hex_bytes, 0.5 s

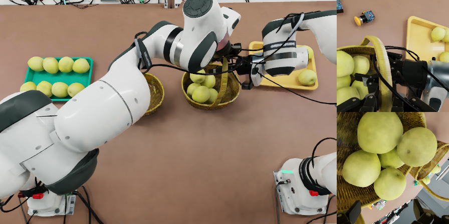R 190 805 501, -83 53 18, -53 -64 -55, 88. L 210 665 460, 42 89 19, 91 -42 -3, 21. Camera 938, -1 94 35, 100 1 0

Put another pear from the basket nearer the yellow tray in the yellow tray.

82D801A15800800800000800800800800800800FFF
